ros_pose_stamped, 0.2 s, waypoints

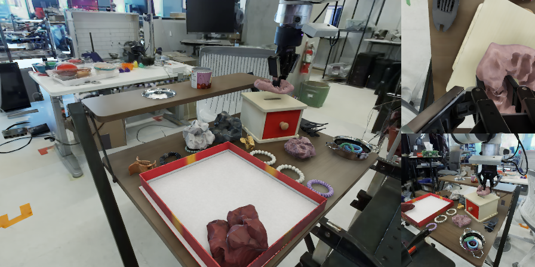R 693 -205 151, 1 0 -100, -9 100 0, 30. Camera 278 428 336, 69 -55 -46, -61 -79 4
pose: {position: {x: 0.6930, y: -0.2051, z: 0.1512}, orientation: {x: -0.046, y: 0.999, z: -0.002, w: 0.005}}
gripper: {position: 0.0301}

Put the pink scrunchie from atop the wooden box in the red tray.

pose: {position: {x: 0.6856, y: -0.2023, z: 0.1602}, orientation: {x: -0.042, y: 0.999, z: 0.002, w: -0.001}}
gripper: {position: 0.0000}
